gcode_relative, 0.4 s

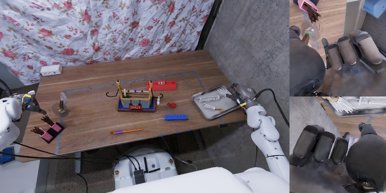R 470 -585 143, 51 0 -86, -60 72 -36, 28, tips -46 -136 236, -45 -174 240, -20 -140 138, -1 -141 133, 16 -150 128. L 491 505 222, -17 11 -98, 71 70 -5, 55, tips -90 131 214, -92 201 219, -43 153 124, -25 150 119, -9 162 112. Camera 41 38 878, 56 -10 -83, -18 -98 0

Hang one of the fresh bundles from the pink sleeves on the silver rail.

T1 G91 G1 X1.9 Y41.6 Z21.3 A0.6 B1.4 C6.4 S30.4
T2 G91 G1 X10.3 Y9.0 Z-34.1 A4.2 B0.6 C1.0 S53.9
